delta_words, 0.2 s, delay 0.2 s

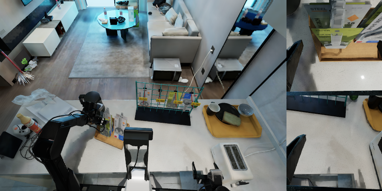R 322 783 163, 5 32 95, 100 -4 -4, 101. L -266 838 454, 19 85 49, 93 1 -37, 101. Camera 1051, 1 79 62, 100 -1 0

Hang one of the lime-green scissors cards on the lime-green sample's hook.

L right 1 down 12 away 6 tipaway 0
